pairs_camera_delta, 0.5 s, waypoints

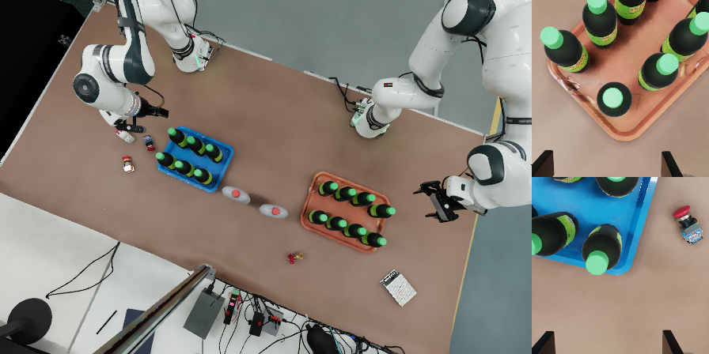R -447 -256 942, 3 -7 100, -99 -13 2, 90. L 594 103 887, -21 24 95, -39 -91 14, 90. Camera 1193, 1 -17 -99

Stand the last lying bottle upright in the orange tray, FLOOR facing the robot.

done
